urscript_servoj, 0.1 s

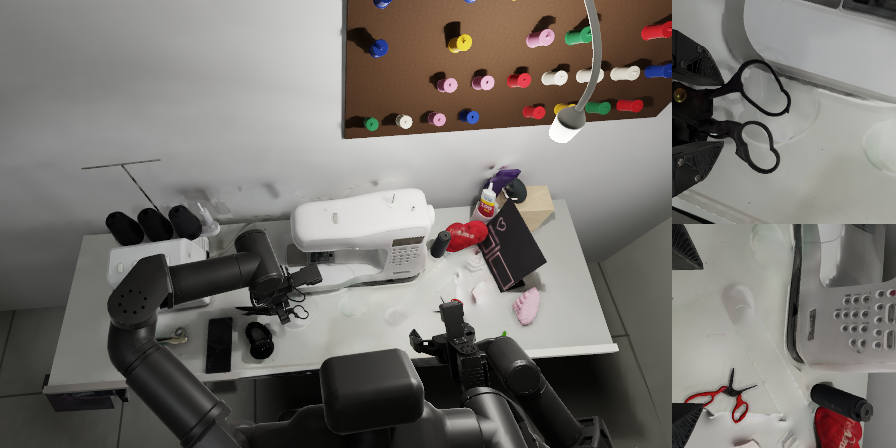R joints 29 -43 -21 -158 -121 63 -81, 268 -224 167, 56 8 -83, 15 -99 1, 108. L joints -112 43 -118 -118 97 71 4, 349 190 112, 0 0 -100, -94 -35 0, 54. Camera 20 45 1293, 45 -2 -89, -5 -100 -1
servoj([0.5006, -0.7579, -0.3711, -2.7610, -2.1169, 1.1019, -1.4130]) # right
rq_move(0) # right
servoj([-1.9504, 0.7497, -2.0662, -2.0663, 1.6949, 1.2391, 0.0636]) # left
rq_move(128) # left

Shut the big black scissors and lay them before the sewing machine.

servoj([-1.9705, 0.6684, -2.0955, -2.1459, 1.5994, 1.1870, -0.0199]) # left
rq_move(224) # left
